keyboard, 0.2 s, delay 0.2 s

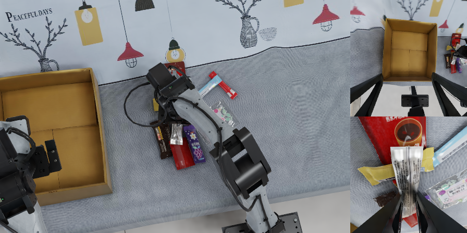R 7 1395 332, 1 100 0, 100 -1 -6, 26. L -324 1119 185, -11 89 45, 98 1 22, 98. Camera 1419, 0 97 23, 100 0 0

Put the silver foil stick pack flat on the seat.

R> d29 r11 w8 q2 x2
